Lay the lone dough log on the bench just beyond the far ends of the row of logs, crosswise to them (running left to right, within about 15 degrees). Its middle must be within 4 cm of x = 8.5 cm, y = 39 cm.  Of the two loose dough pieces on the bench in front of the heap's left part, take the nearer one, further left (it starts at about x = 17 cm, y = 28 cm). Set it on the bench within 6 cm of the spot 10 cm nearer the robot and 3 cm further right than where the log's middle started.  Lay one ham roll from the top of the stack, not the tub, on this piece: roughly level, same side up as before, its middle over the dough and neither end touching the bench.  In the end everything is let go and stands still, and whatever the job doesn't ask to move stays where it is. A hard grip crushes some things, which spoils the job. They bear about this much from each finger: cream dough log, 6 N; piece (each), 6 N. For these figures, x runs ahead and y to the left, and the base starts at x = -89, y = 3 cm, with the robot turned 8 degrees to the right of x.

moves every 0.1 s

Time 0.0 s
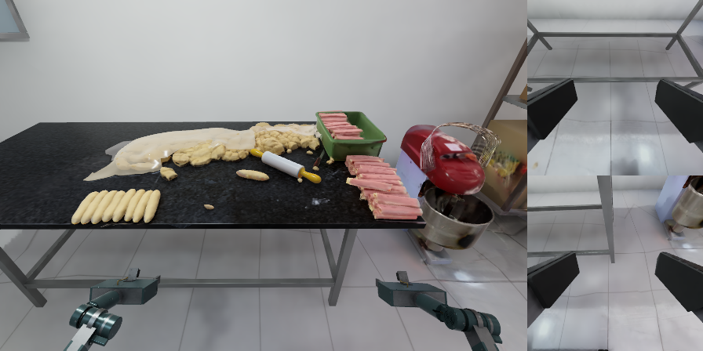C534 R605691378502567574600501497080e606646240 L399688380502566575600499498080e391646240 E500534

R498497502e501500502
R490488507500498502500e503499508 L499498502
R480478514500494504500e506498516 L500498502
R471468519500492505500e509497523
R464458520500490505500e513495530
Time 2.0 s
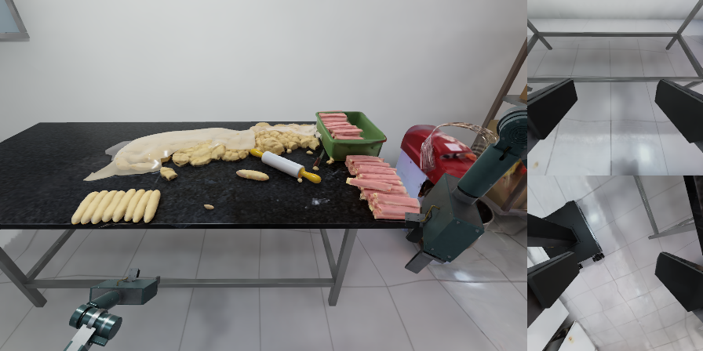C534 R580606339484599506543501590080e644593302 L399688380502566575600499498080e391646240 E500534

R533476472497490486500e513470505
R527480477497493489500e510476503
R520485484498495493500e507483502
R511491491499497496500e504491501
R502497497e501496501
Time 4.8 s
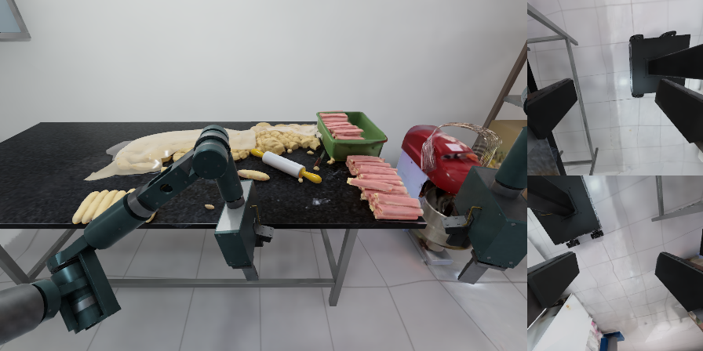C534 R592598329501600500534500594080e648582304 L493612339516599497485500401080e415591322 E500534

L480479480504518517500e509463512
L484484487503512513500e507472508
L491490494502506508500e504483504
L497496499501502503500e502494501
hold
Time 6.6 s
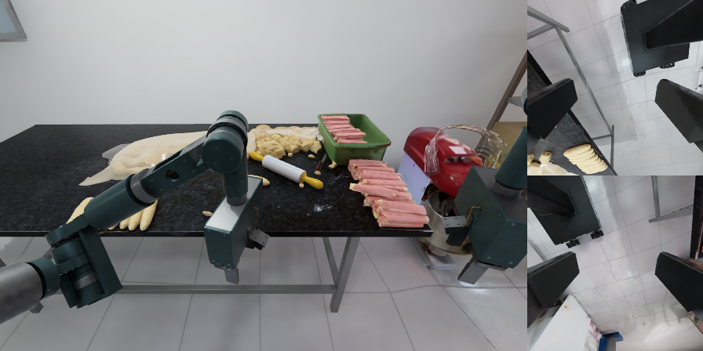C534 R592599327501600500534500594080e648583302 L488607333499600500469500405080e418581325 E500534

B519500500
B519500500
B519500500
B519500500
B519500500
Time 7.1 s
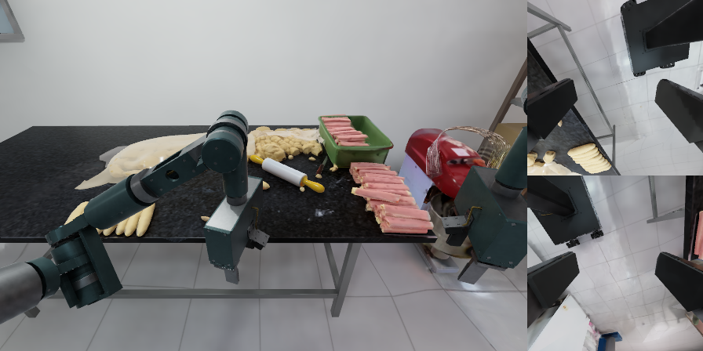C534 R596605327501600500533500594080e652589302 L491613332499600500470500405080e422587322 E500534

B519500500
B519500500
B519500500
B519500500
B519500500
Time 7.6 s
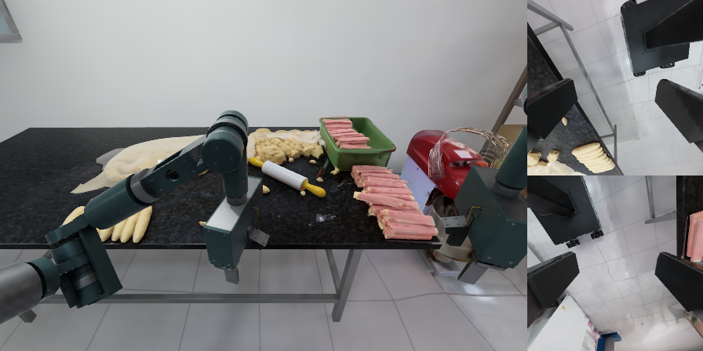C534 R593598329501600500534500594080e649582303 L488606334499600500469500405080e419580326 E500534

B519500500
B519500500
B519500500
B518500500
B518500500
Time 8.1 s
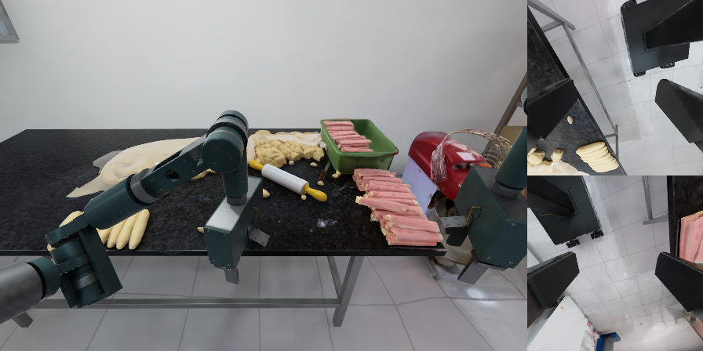C534 R594602329501600500533500594080e650586304 L489610333499600500470500405080e420584324 E500534

B518500500
B519500500
B519500500
B519500500
B519500500
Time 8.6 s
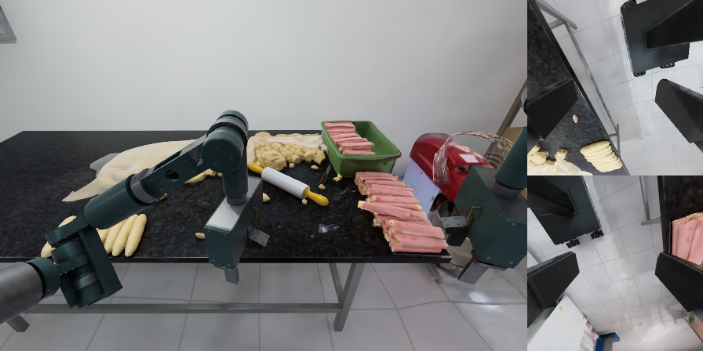C533 R592600327501600500534500594080e648584301 L488609333499600500469500405080e418583324 E500534

B519500500
B519500500
B519500500
B519500500
B519500500
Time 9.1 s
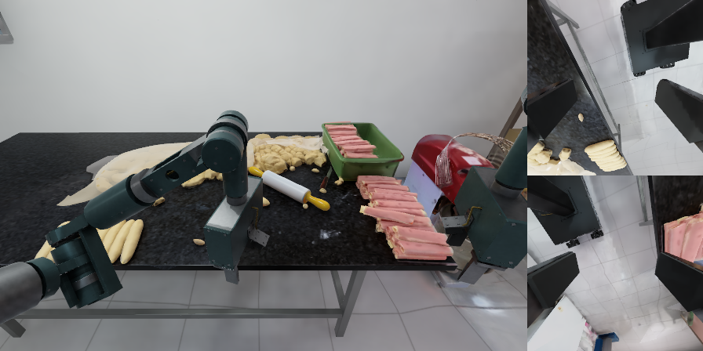C534 R593597330501600500534500594080e649581305 L489605336499600500469500405080e419579328 E500534

B519500500
B519500500
B519500500
B519500500
B518500500
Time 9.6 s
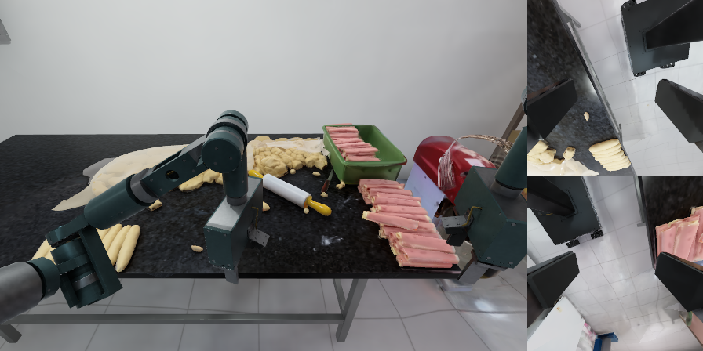C534 R595598326501600500534500594080e651582300 L490606331499600500469500405080e421580322 E500534

B518500500
B518500500
B519500500
B519500500
B519500500
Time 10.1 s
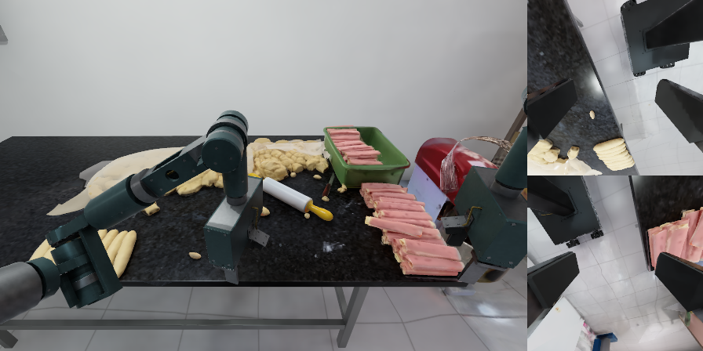C534 R592600329501600500534500594080e648584303 L487608334499600500469500405080e418582326 E500534

B519500500
B519500500
B519500500
B519500500
B519500500
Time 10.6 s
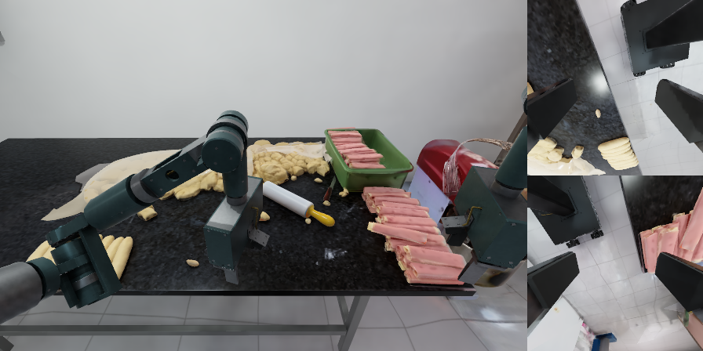C534 R591601329501600500535500594080e648585303 L487609335499600500468500405080e417583327 E500534

B519500500
B519500500
B519500500
B519500500
B519500500
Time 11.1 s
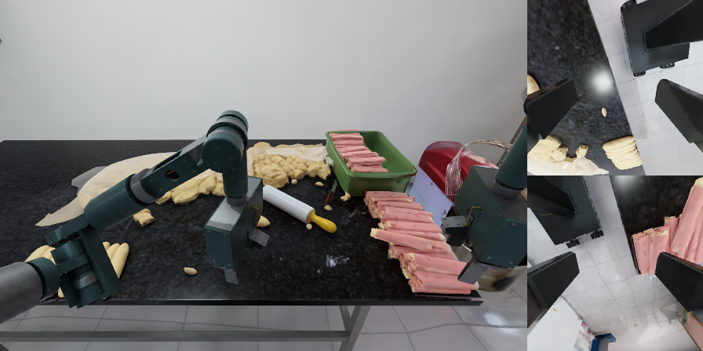C534 R592600328501600500534500594080e649584302 L488609334499600500469500405080e418582325 E500534

B518500500
B518500500
B518500500
B519500500
B519500500
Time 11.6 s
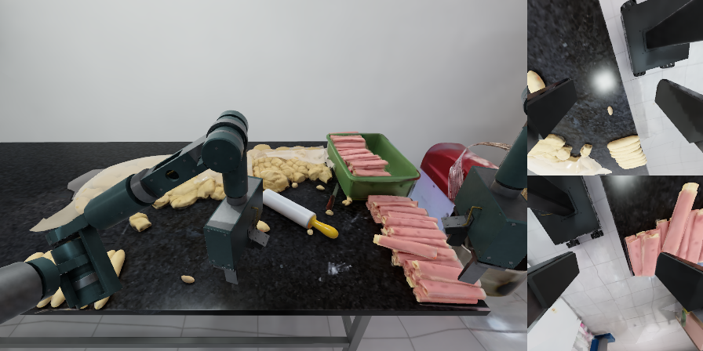C533 R592597324501600500534500594080e649581298 L488605329499600500469500405080e418579320 E500534

B519500500
B519500500
B519500500
B519500500
B519500500
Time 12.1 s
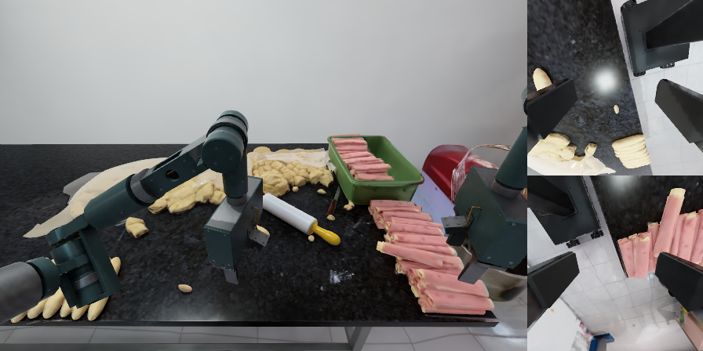C533 R592595329501600500534500594080e649579303 L488603335499600500469500405080e418577326 E500534

B519500500
B519500500
B519500500
B519500500
B518500500
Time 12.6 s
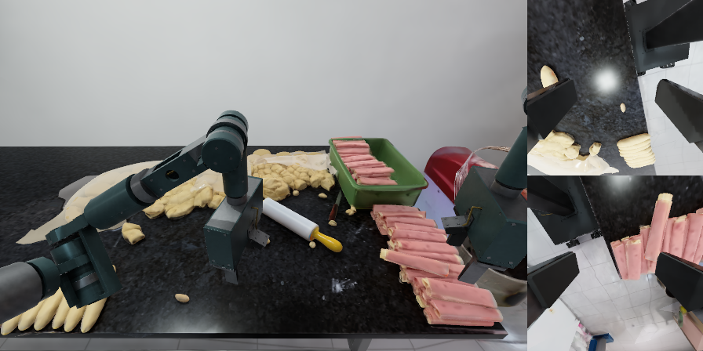C534 R590598327501600500533500594080e646582302 L485606332499600500470500405080e416580323 E500534

B518500500
B518500500
B519500500
B519500500
B519500500
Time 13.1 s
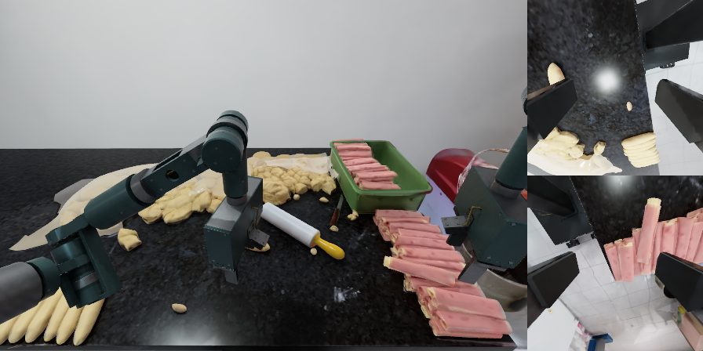C534 R592601325501600500534500594080e649585299 L488609331499600500469500405080e418583323 E500534

B519500500
B519500500
B519500500
B519500500
B519500500
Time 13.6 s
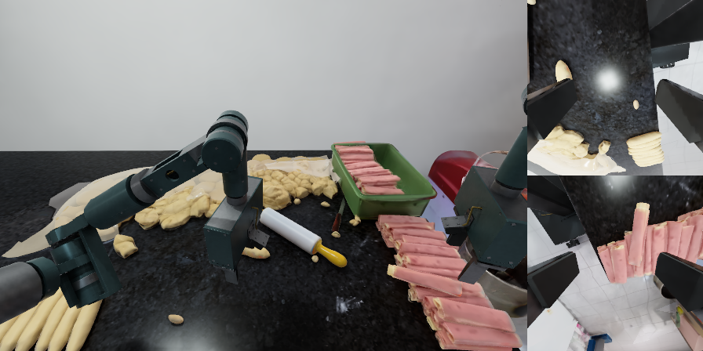C534 R592600329501600500533500594080e649584304 L488609333499600500470500405080e418583324 E500534

B519500500
B519500500
B519500500
B519500500
B518500500
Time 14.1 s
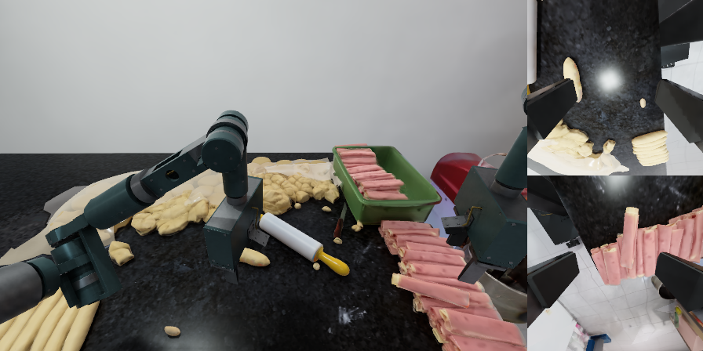C534 R593602329501600500533500594080e649586304 L488610334499600500470500405080e419584325 E500534

B518500500
B518500500
B519500500
B519500500
B514500500
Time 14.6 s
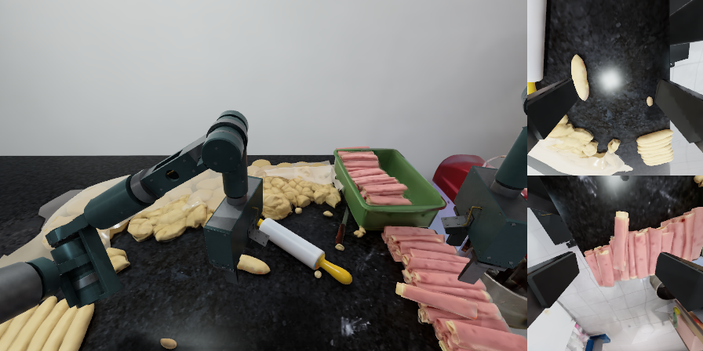C534 R587603325501600500534500594080e643587299 L482611330499600500469500405080e413585321 E500534

B509500500
hold
hold
hold
hold
L502507507e498501500
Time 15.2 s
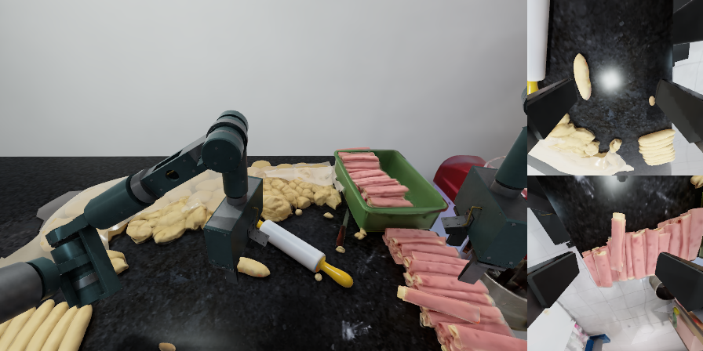C534 R594601328501600500534500594080e650584302 L490609333499600500469500405080e419583324 E500534

L505525525499500499500e495503500
L503544545e491506500
L495555557e489507500
L488553554500498501500e490506500
L487536535501498502500e493504500
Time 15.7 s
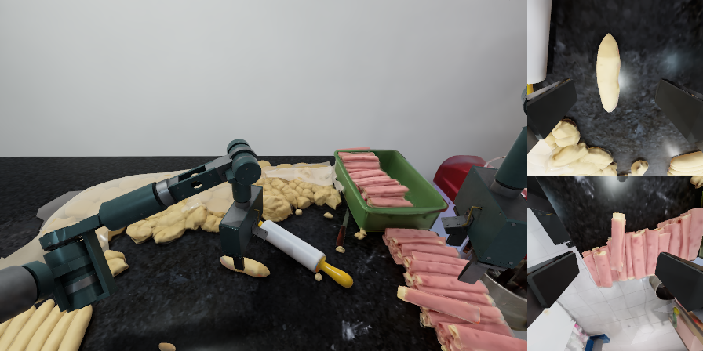C534 R594601328501600500534500594080e650584302 L490631356500600499469499405080e416585324 E500534

L493514513e497501500
L499502502
hold
hold
hold
L500505500500501500480
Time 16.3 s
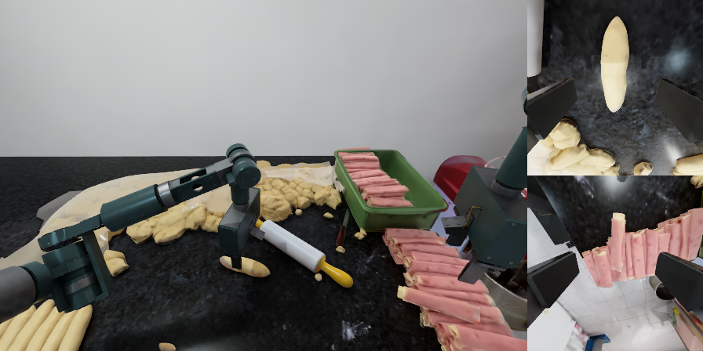C534 R594601328501600500534500594080e650584302 L488634359499600500470500405080e415585324 E500534

L500510501500501499480
L500511501500501499494e506520493
L500511501e510522491
L503512498
L501512499499501500500
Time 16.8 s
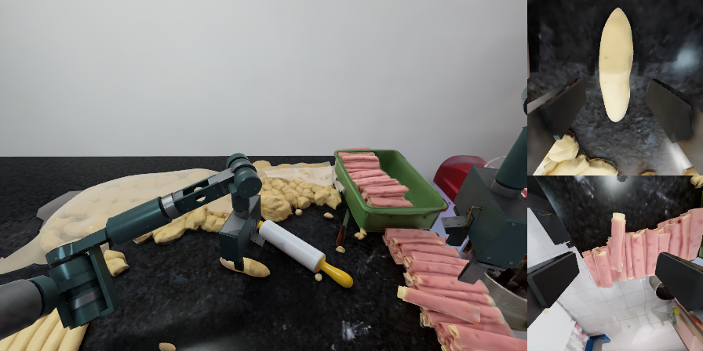C534 R594601328501600500534500594080e650584302 L488640360500600500468500405061e416592321 E500534

L500512500
L500511500e505513494
L500511500e506515493
L501512499
L500510499
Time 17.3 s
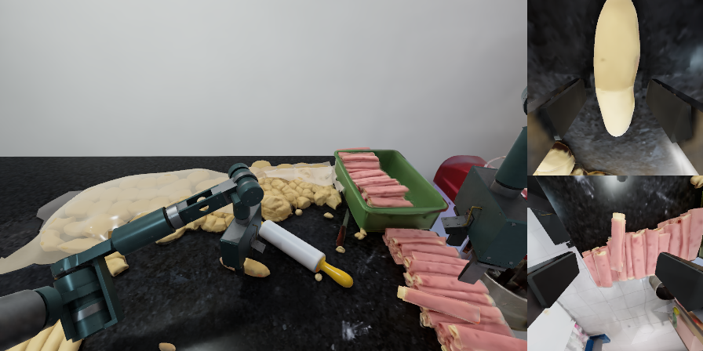C534 R594601328501600500534500594080e650584302 L488646360500600500467499405061e418598319 E500534

L500509499
L500507500
L500505500e504508495
L500502500500500500474e504507496
L501501499500500500474
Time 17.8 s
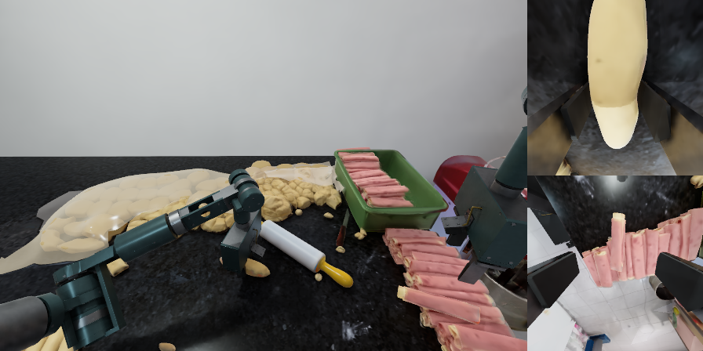C534 R594601328501600500534500594080e650584302 L488650360499600500468499405043e419600318 E500534

L500500500500500500492
hold
hold
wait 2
L500497500
L500494500
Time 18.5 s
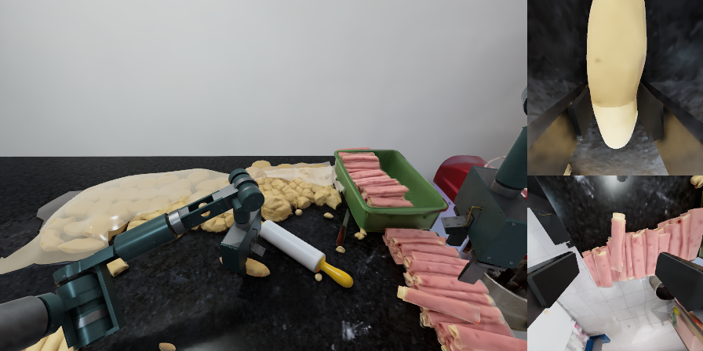C534 R594601328501600500534500594080e650584302 L488649360499600500467499405036e419600318 E500534

L500491500
L500489500
L500488500
L500488500
L501488501
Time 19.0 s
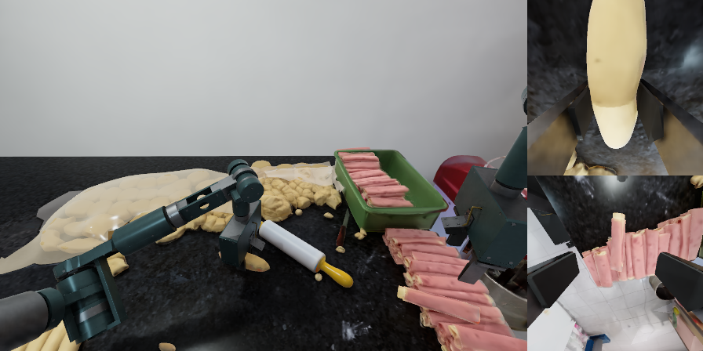C534 R594601328501600500534500594080e650584302 L488644360499600499467499406036e419598319 E500534

L501487501
L500487500
L500488500
L500488501
L500488501
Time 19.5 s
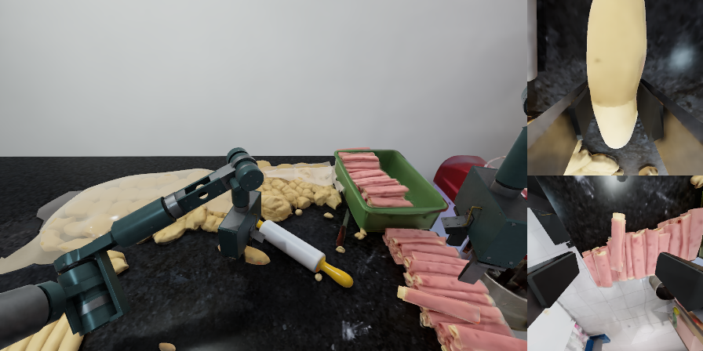C534 R594601328501600500534500594080e650584302 L488636360499600499467499406036e420594320 E500534

L500488500
L501488500
L501488500
L500487500
L500488501
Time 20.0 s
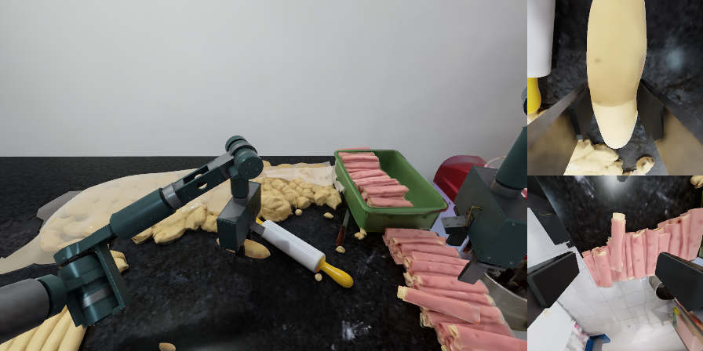C534 R594601328501600500534500594080e650584302 L488630360499600500467499406036e421591321 E500534

L500488501
L500493500
L500498500
hold
hold
L496501501e497501500
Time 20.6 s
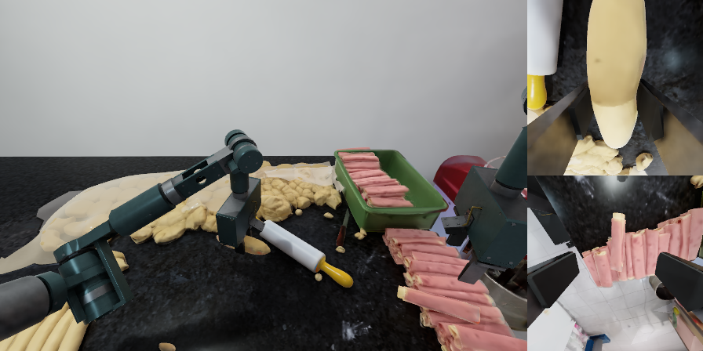C534 R594601328501600500534500594080e650584302 L488627360500600500467500406036e420590321 E500534

L485505504499498499500e486505501
L469510507497495498500e473510500
L453514510496493497500e460514499
L440516510496492497500e449516496
L428516509496490497500e440516491
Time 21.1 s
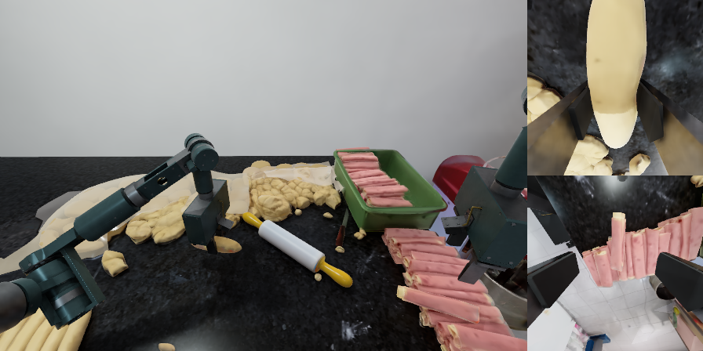C534 R594601328501600500534500594080e650584302 L469632364504600495476496403036e405595321 E500534

L418515506497489497500e432515486
L411511501498489498500e428512479
L408507496499489499500e427506474
L407503491500489501500e428500468
L409497486501490502500e432495464
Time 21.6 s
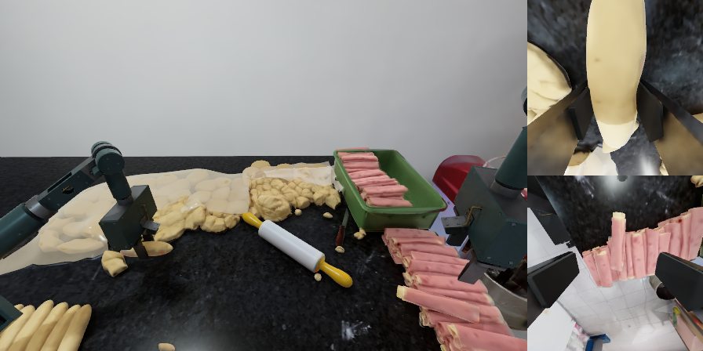C534 R594601328501600500534500594080e650584302 L418637363509599493498493400036e364599308 E500534

L416491482502492503500e437489462
L423487478503493504500e444484461
L433485477503494505500e452482463
L445485478502495505500e462481468
L457485481502497505500e471482473
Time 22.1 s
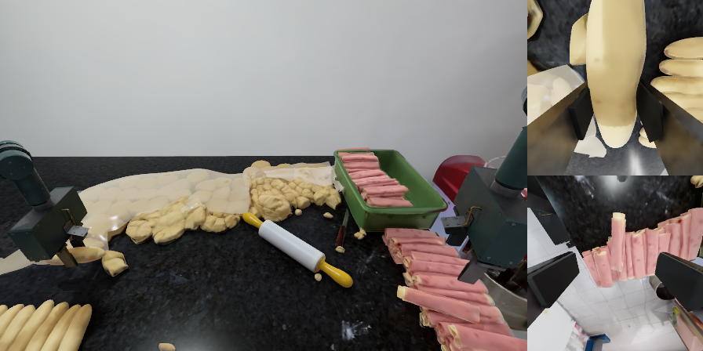C534 R594601328501600500534500594080e650584302 L382629352502600498509498400036e338592290 E500534

L469488486502498504500e480485480
L483494491e489491488
L494498496e496496496
hold
hold
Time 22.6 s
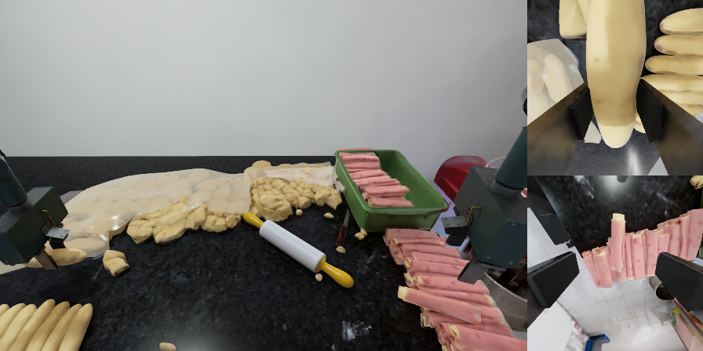C534 R594601328501600500534500594080e650584302 L376627349500600499510499401036e332588285 E500534

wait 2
L499505500
L498511500
L498513499
L498513499499500501500
L498513499
